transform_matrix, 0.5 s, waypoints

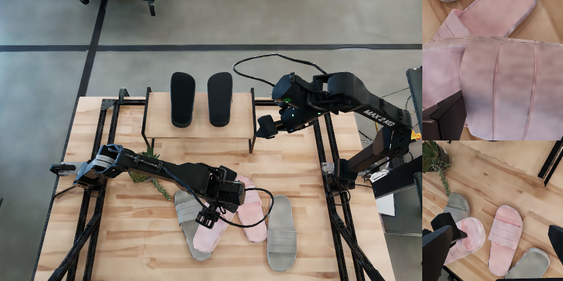R 57 -151 342, 5 45 -89, 42 -82 -39, 79. L -104 -19 153, -1 -29 -96, -89 45 -13, 60. Camera -303 15 1047, 43 0 -90, 0 -100 0
right matrix: 0.905 0.422 0.054 0.057 0.354 -0.818 0.454 -0.151 0.235 -0.392 -0.889 0.342; gripper: 0.079
left matrix: -0.464 -0.886 -0.008 -0.104 -0.845 0.446 -0.294 -0.019 0.264 -0.130 -0.956 0.153; gripper: 0.060

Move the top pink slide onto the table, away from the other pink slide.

right matrix: 0.904 0.423 0.055 0.056 0.355 -0.817 0.455 -0.151 0.237 -0.392 -0.889 0.343; gripper: 0.080
left matrix: -0.862 -0.507 -0.007 -0.147 -0.497 0.848 -0.184 0.044 0.099 -0.155 -0.983 0.152; gripper: 0.035
